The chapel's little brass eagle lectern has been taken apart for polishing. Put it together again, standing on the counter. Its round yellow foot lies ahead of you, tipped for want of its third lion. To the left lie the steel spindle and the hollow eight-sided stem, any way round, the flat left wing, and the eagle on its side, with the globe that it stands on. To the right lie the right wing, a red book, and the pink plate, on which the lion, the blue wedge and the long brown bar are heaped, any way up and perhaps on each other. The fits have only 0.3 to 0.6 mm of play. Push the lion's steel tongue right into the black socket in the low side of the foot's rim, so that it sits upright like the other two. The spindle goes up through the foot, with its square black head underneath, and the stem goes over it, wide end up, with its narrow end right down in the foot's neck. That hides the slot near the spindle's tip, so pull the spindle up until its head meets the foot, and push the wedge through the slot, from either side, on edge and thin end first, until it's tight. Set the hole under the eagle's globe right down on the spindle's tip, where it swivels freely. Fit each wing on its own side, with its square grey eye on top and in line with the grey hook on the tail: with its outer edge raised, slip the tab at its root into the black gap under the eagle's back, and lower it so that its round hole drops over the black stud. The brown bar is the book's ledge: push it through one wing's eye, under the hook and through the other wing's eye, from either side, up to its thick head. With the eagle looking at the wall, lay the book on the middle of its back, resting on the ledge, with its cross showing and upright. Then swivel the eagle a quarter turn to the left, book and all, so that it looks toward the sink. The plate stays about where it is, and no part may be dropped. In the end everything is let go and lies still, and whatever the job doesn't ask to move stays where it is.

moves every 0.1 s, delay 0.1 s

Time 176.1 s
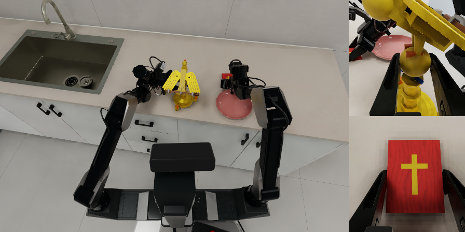C560 R569696418499561579600501501062 L511665385595491471470500404036

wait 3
R500496500
R500492500
R500481497
R501472495
R501458485
R501451477504501500490
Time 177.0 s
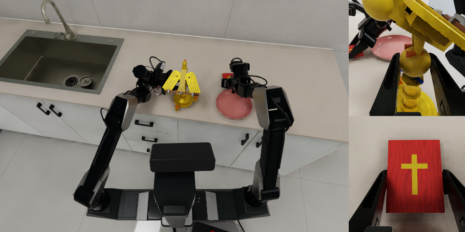C560 R570690415499563578600501501062 L511665385595491471470500404036

R502447467505501500490
R502448461505501500490
R497450459505501500490
R492451461506501500490
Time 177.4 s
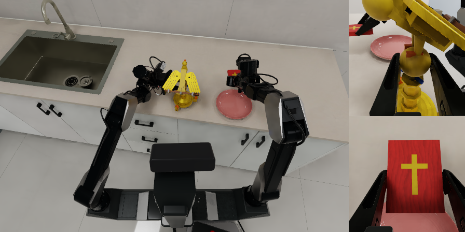C560 R571673402500559581600500499062 L511665385595491471470500404036

R478455465508502499490
R467459468509503499490
R456464470510501499490
R454465471511501499490
